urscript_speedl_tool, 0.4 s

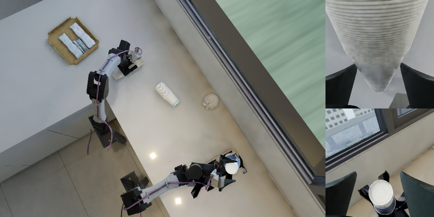R 329 1061 -44, 98 -18 -11, -6 29 -96, 86. L -258 1388 597, 10 98 15, 58 7 -81, 86. Camera 1438, 0 97 23, 100 0 0

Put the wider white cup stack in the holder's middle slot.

speedl(in_tool([0.000, 0.000, 0.000, 0.00, 0.00, 0.00]), a=5) # right
rq_move(0) # right
speedl(in_tool([0.004, -0.007, 0.027, 0.00, 0.02, 0.00]), a=5) # left
rq_move(2) # left
